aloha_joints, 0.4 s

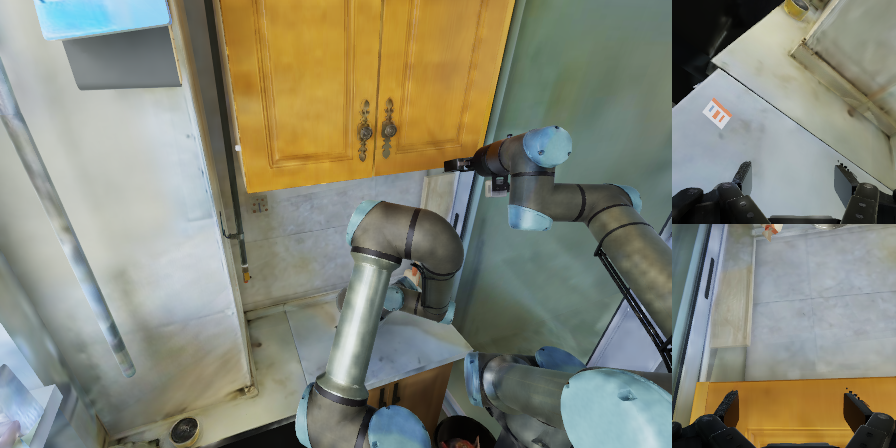R joints 66 -132 117 -139 -78 -6, 419 -190 755, 89 -16 -44, 18 98 0, 88. L joints 44 -50 112 -122 -52 4, 517 113 111, 16 73 -67, 81 29 51, 72. Camera -269 436 1055, 82 -31 -49, -35 -94 0
[0.775, -0.866, 1.955, -2.128, -0.905, 0.062, 0.82, 1.149, -2.306, 2.048, -2.430, -1.362, -0.097, 1.00]

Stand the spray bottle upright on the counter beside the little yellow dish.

[0.738, -0.839, 1.895, -2.059, -0.892, 0.089, 0.82, 1.149, -2.306, 2.048, -2.430, -1.362, -0.097, 1.00]
